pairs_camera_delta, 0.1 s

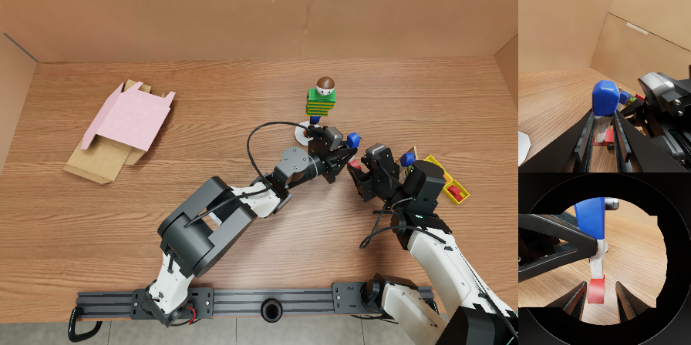R 255 -19 732, -39 -54 74, 88 -46 12, 43. L 223 -60 695, 90 -40 17, 42 66 -63, 25. Camera 784, 0 -35 -94

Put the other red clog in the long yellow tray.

R: position x=-3 y=+3 z=+4 rotation rx=-0.9 ry=-0.5 rz=-0.2 grip=-1 | L: position x=+0 y=+0 z=+0 grip=-7
